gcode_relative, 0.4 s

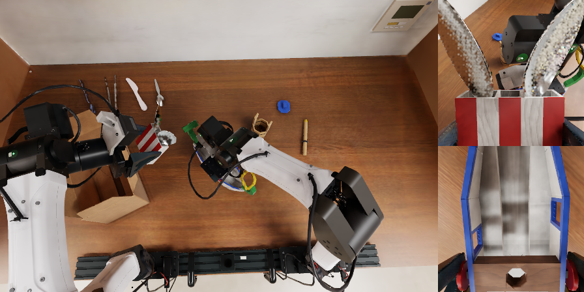R 288 21 73, 13 17 -98, 67 -74 -3, 76. L 273 178 304, 38 -79 -48, -90 -44 2, 66. Camera 67 31 793, 36 -2 -93, -3 -100 0

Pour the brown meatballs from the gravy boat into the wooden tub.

T1 G91 G1 X1.5 Y2.4 Z-10.4 A0.3 B-0.1 C4.1 S34.0
T2 G91 G1 X0.0 Y0.0 Z0.0 A0.0 B0.0 C0.0 S60.0
